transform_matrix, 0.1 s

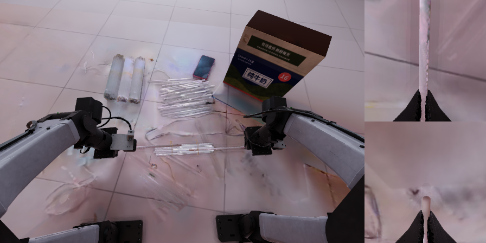R 260 -280 29, -1 1 -100, -100 -1 1, 6. L 273 227 36, 3 -11 -99, -100 -2 -3, 6. Camera 121 3 590, 42 -4 -91, -5 -100 3
right matrix: 0.009 -1.000 -0.015 0.260 -1.000 -0.009 0.009 -0.280 -0.009 0.015 -1.000 0.029; gripper: 0.006
left matrix: 0.012 -0.999 0.032 0.273 -0.993 -0.016 -0.115 0.227 0.115 -0.031 -0.993 0.036; gripper: 0.006

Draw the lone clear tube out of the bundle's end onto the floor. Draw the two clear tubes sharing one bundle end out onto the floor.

right matrix: 0.052 -0.999 0.001 0.268 -0.999 -0.052 0.008 -0.316 -0.008 -0.001 -1.000 0.029; gripper: 0.000
left matrix: -0.031 -0.999 0.044 0.267 -0.993 0.026 -0.118 0.263 0.116 -0.047 -0.992 0.034; gripper: 0.000
